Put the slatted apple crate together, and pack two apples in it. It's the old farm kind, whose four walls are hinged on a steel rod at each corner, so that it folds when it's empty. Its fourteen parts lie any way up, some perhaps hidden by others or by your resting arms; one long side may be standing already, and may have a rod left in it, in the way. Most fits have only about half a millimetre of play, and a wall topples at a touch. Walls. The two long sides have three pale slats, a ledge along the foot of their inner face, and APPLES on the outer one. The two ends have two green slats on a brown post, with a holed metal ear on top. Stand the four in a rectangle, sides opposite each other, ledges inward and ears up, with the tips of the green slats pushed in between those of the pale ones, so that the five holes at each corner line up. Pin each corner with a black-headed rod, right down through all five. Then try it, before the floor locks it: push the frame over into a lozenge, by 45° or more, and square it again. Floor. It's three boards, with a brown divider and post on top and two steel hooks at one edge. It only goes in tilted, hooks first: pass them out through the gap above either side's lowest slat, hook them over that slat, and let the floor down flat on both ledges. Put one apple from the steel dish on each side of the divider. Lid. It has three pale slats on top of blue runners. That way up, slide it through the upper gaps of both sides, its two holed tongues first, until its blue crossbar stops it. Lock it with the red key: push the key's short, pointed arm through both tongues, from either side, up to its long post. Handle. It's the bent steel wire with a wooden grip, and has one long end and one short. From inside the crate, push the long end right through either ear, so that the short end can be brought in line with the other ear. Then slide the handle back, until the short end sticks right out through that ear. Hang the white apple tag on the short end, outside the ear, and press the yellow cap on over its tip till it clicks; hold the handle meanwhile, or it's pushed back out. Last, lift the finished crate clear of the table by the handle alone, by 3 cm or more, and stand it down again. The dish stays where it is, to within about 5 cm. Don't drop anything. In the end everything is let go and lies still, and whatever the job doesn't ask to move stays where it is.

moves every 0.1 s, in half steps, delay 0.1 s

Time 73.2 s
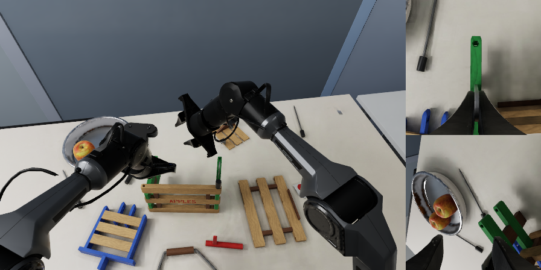C549 R485635367446577534543560432044 L463652349504591540599501489003

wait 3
L496500500
L494500499
L494500499
L494500499
L494500499
L494500499
L496500500
hold
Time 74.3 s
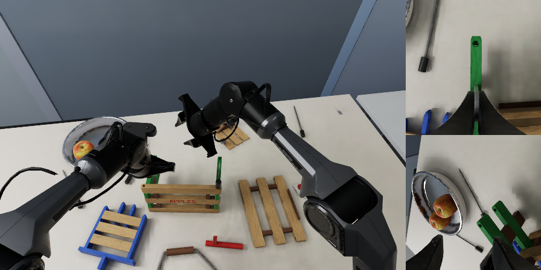C549 R485635367446577534543560432044 L462652350503591540600501490003

hold
hold
L502500496
L503500494
L503500494
L502500496
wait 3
L500500498500498500525
L500500498500498500525
L500500500500500500517
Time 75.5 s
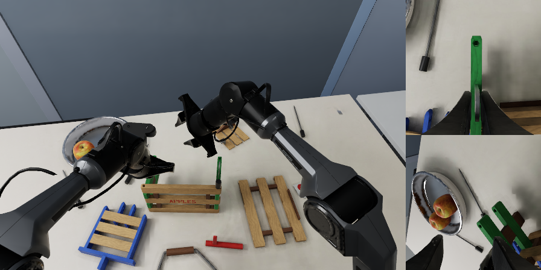C549 R485635367446577534543560432044 L462653350503592540600501490017

hold
hold
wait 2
L499478492
L498458484
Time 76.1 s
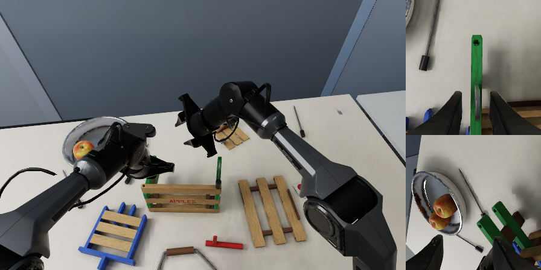C549 R485635367446577534543560432044 L462652349503592540600501491026

L497444477502504502500
L497438475502506502500
L490440481507516511500
L484446486510526517500
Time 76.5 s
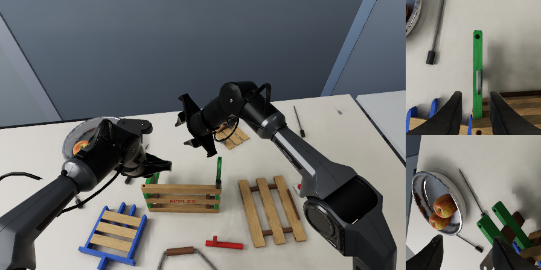C549 R485635367446577534543560432044 L461643345503591541599502488026

L473456491513534526500
L463464492512536532500
L455478491508536537500
L453486492506536539500
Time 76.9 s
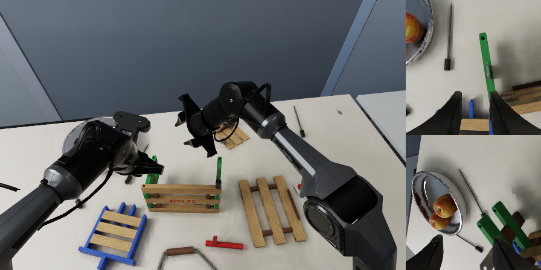C549 R485635367446577534543560432044 L456636344499588547595515473026

L450494494504536539500
L448500496504536539500
L446506498501536540500
L445508502501534540500
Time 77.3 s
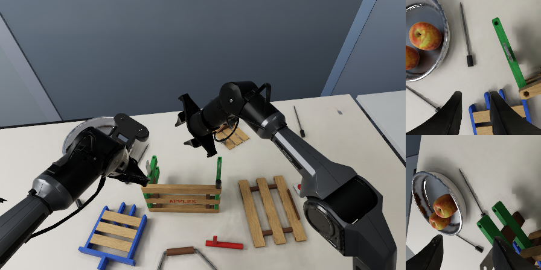C549 R485635367446577534543560432044 L449635342491587549582534454026

L445510506500534538500
L447510508500534538500
L447514508498534538500
L447516508496534538500
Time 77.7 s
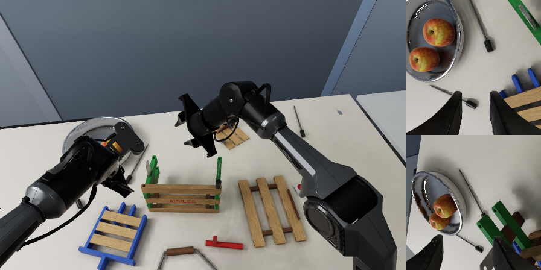C549 R485635367446577534543560432044 L439638341481585550560550438026

L449518506494536538500
L449520506493536540500
L451524506492536537500
L451526506490534537500
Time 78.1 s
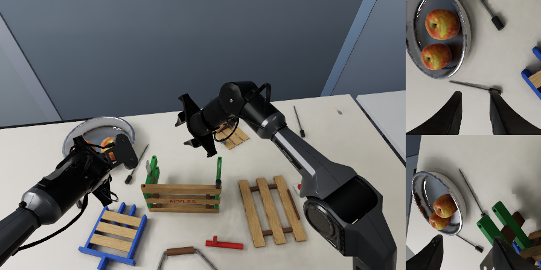C549 R485635367446577534543560432044 L432641341475583550538556427026

L453526507490534535500
L455528505488534535500
L457532503486536535500
L457534503486536535500
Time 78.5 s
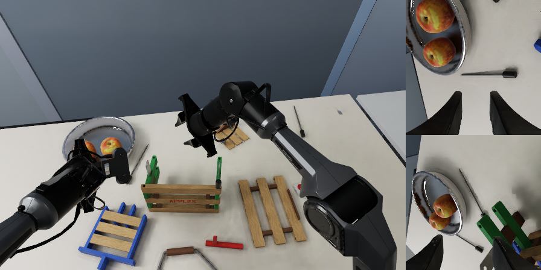C549 R485635367446577534543560432044 L423645341468581550510555417026

L460540501484538534500
L460542501482538534500
L464544502480538532500
L464548502478538532500
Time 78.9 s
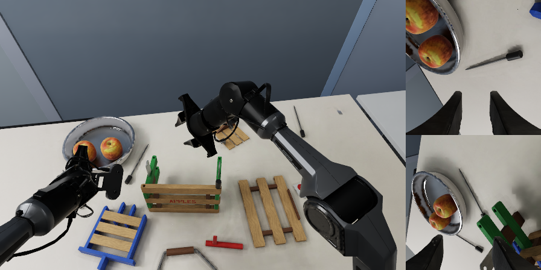C549 R485635367446577534543560432044 L418650340464579550486548414026

L468552500478538530500
L470554499476538529500
L472556497477540527500
L474558495475540525500
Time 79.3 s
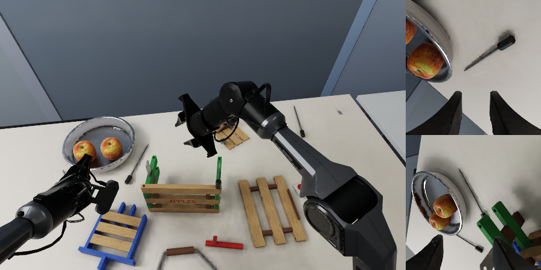C549 R485635367446577534543560432044 L412656340461578549462534414026

L476560495475542523500
L481560494475542523500
L485560494476542519500
L489554495478536516500
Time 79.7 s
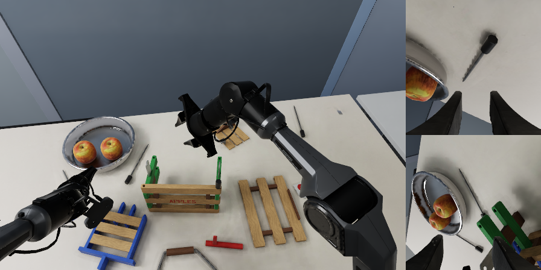C549 R485635367446577534543560432044 L409664339462579548440518422026

L491548495482532512500
L495536495487520509500
L496532496489516507500
L498532496489514505500
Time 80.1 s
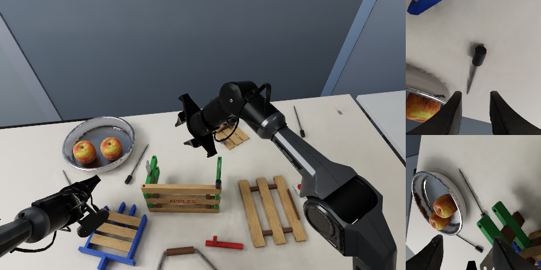C549 R485635367446577534543560432044 L407669339464580547428508431026

L496534496489516505500
L496534496489516505500
L497534494487516505500
L499532494487516505500
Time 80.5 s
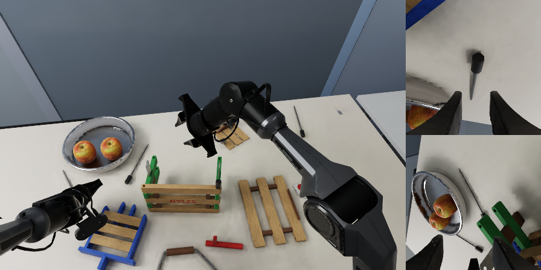C549 R485635367446577534543560432044 L407672339466581547422504437026

L499528494490512503500
L499522494494508501500
L497518494494504499500
L497516494
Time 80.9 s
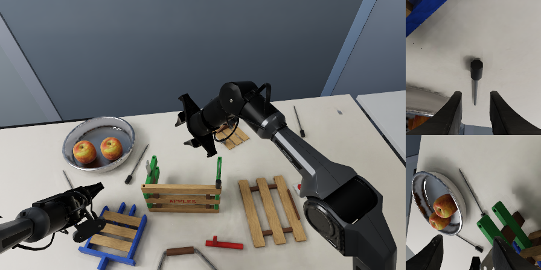C549 R485635367446577534543560432044 L407673339468582547419502442026

L497516494
L498514496
L498512496
L500508498
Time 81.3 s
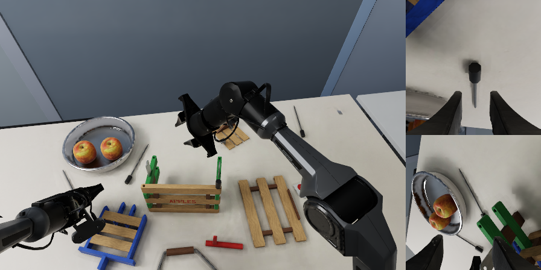C549 R485635367446577534543560432044 L407675338468583546418501442026

L500504498
hold
hold
hold
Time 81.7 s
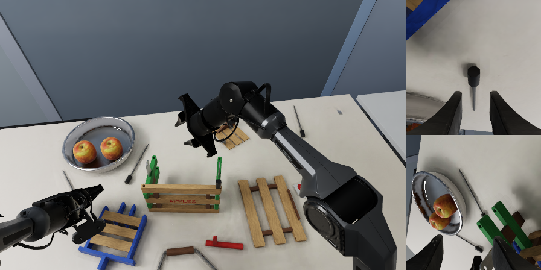C549 R485635367446577534543560432044 L407675338468583545419501442026

L495514507
L490524515
L490522517
L492516521
L493510523
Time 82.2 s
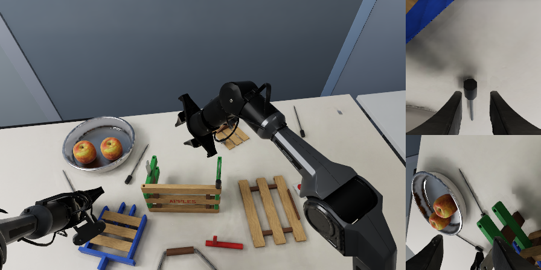C549 R485635367446577534543560432044 L406680338468584544419500442026

L493508521506500503500
L494504517
L494502517
L492504517
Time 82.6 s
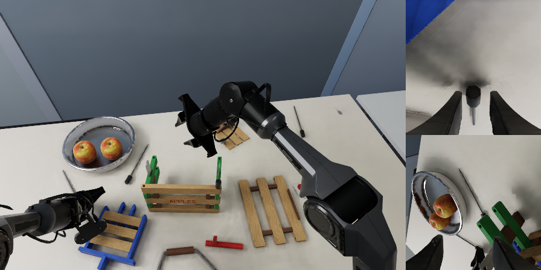C549 R485635367446577534543560432044 L405682340469584544419500442026

L492506519
L494504519
L496500516
L499498512
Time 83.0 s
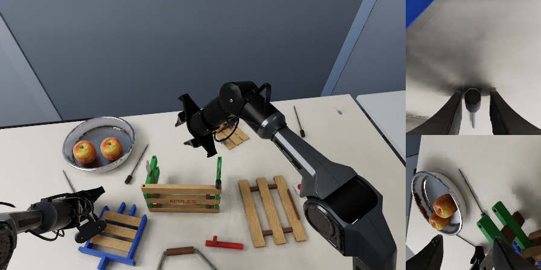C549 R485635367446577534543560432044 L404684341468584545419500442026

L499498510
L499498508
L499498508
L499498508
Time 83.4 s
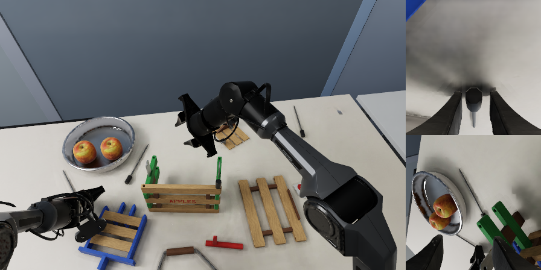C549 R485635367446577534543560432044 L404684342468583545419500442026

L499498506
L500498504
hold
hold
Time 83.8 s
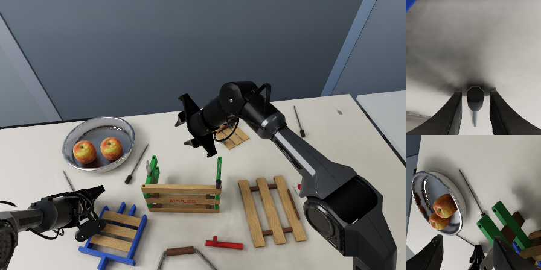C549 R485635367446577534543560432044 L404684342468583546418500442026

hold
R493494473496498504500 L500498500500500500480
R486490448493496507500 L500498500500500500480
R481486423491496511500 L500498500500500500490
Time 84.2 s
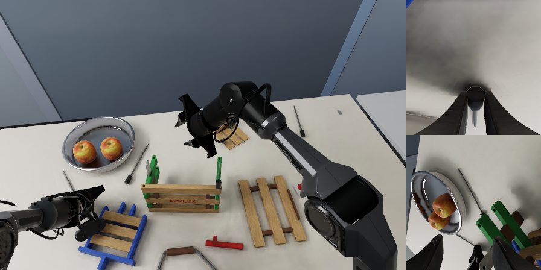C549 R485636365446577533543559432044 L404684343468583546419501442015

R476478413490496515500 L500498500500500500493
R474476414492496515500 L500498500500500500493
R476478413490496515500 L500498500500500500493
R480480411490496515500
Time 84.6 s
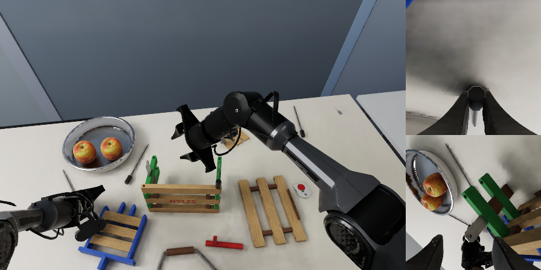C549 R482633351440575526540557428044 L404684343468583546418500442013

R482482411490498515500
R486484410490498515500 L500486500
R488486410492498515500 L500474500
R490488412492500515500 L500464498
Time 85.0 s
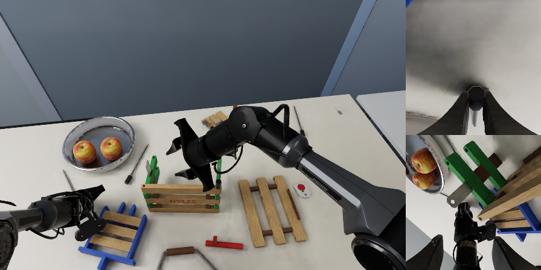C549 R481631338435573521538555426044 L404684342468583545418500442014

R492490411492498515500 L491446487504490498490
R496494409492496515500 L481434474508482499490
R498496411494496513500 L474430463508476501490
R499496441497498510500 L469430452509468495490
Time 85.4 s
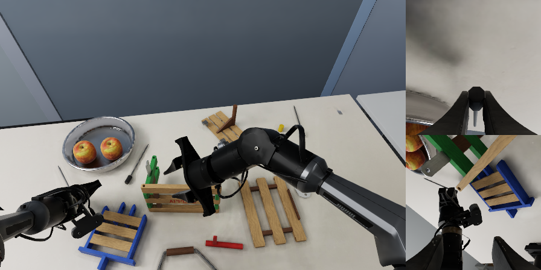C549 R480630322429568516534554423044 L403674341467582547422504438014

R497496470 L470428446511460491490
R497496490 L479452459507470493490
R498498496 L486456464507468489490
R498498496 L490454465510466483490
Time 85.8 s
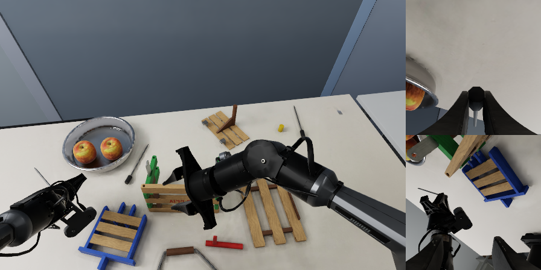C549 R480630319427567515533554423044 L400664336463581546433512426014

R498498496 L496446467515462478490
R498498496 L501442472517460474490
R498498496 L508444479517460472490
L512444483518462468490
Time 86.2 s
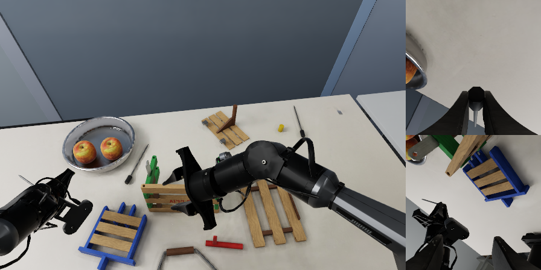C549 R480629318427567516533554423044 L400657332465582545451525416014

L520446486518464466490
L525448489518466464490
L531448492519466462490
L533450494519468462490
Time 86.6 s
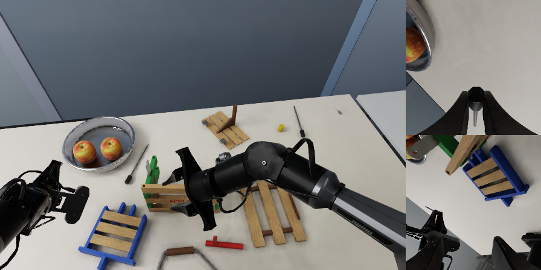C549 R480629318427567516533555423044 L404648330472584547477542412014

L539448496519470460490
L543448497517472458490
L546446499517474456490
L550446500515474453490
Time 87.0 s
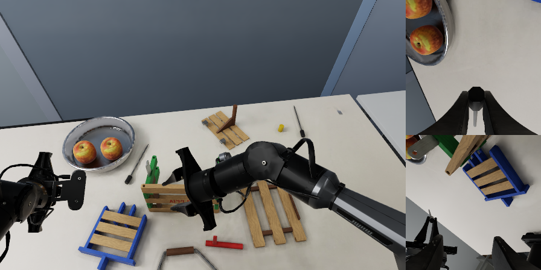C549 R480629318427567516533555423044 L409641330481584551498552414014

L556444500515476453490
L558444501513478453490
L564442503514482451490
L566440504514484451490
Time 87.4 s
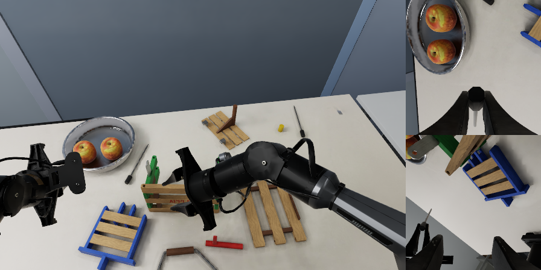C549 R480629318427567516533555423044 L419632331497582557525556421014

L572438502512486449490
L574438503510486449490
L576436503508488449490
L576436501506490446490
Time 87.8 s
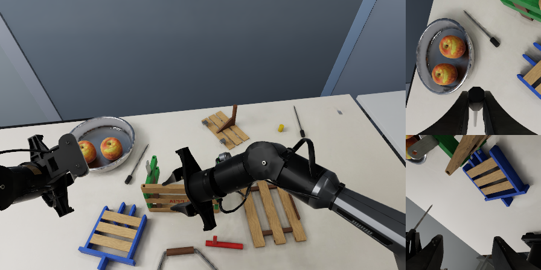C549 R480629318427567516533555423044 L430623332514577563546551427014

L578438501504492446490
L581438499502492446490
L583442500500494446490
L578448501498494447490
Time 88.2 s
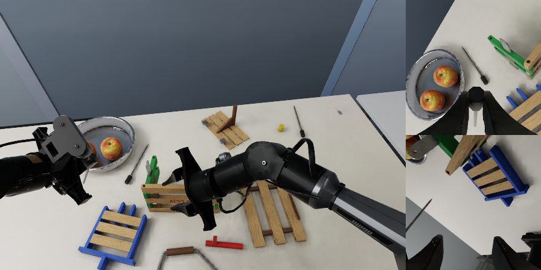C549 R480629318427567516533555423044 L440615334529570565561539431014

L557462499498496464490
L552474500494498467490
L550482504492498469490
L550486504492498469490
